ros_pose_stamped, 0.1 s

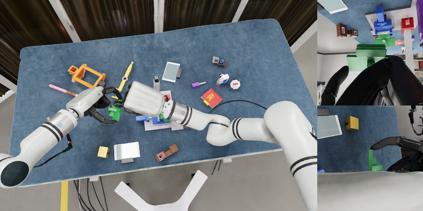R 380 91 166, -7 73 -68, 21 68 70, 13, tips -16 99 103, -34 113 132, -30 86 77, -42 86 60, -61 81 54. L 377 109 164, -25 -83 -50, 96 -29 -2, 70, tips 14 82 127, 33 140 144, 31 83 84, 45 84 67, 61 81 58. Camera 147 10 760, 35 -5 -93, -14 -99 0
right_pose: {position: {x: 0.3795, y: 0.0912, z: 0.1664}, orientation: {x: -0.086, y: -0.913, z: -0.392, w: 0.073}}
right_gripper: {position: 0.0129}
right_thumb: {thumb_x: -0.0156, thumb_y: 0.0989, thumb_z: 0.1035}
right_index: {index_x: -0.0343, index_y: 0.1126, index_z: 0.1318}
right_middle: {middle_x: -0.0301, middle_y: 0.0863, middle_z: 0.0774}
right_ring: {ring_x: -0.0421, ring_y: 0.0856, ring_z: 0.0599}
right_little: {little_x: -0.0610, little_y: 0.0806, little_z: 0.0539}
left_pose: {position: {x: 0.3773, y: 0.1093, z: 0.1640}, orientation: {x: 0.692, y: 0.521, z: -0.405, w: 0.294}}
left_gripper: {position: 0.0698}
left_thumb: {thumb_x: 0.0145, thumb_y: 0.0819, thumb_z: 0.1268}
left_index: {index_x: 0.0334, index_y: 0.1398, index_z: 0.1439}
left_middle: {middle_x: 0.0308, middle_y: 0.0832, middle_z: 0.0837}
left_ring: {ring_x: 0.0445, ring_y: 0.0839, ring_z: 0.0675}
left_little: {little_x: 0.0609, little_y: 0.0808, little_z: 0.0577}

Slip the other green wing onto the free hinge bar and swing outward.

right_pose: {position: {x: 0.3793, y: 0.0981, z: 0.1611}, orientation: {x: -0.087, y: -0.913, z: -0.392, w: 0.074}}
right_gripper: {position: 0.0190}
right_thumb: {thumb_x: -0.0154, thumb_y: 0.0992, thumb_z: 0.1028}
right_index: {index_x: -0.0342, index_y: 0.1118, index_z: 0.1315}
left_pose: {position: {x: 0.3771, y: 0.1094, z: 0.1638}, orientation: {x: 0.692, y: 0.521, z: -0.405, w: 0.294}}
left_gripper: {position: 0.0234}
left_thumb: {thumb_x: 0.0145, thumb_y: 0.0818, thumb_z: 0.1269}
left_index: {index_x: 0.0334, index_y: 0.1396, index_z: 0.1439}
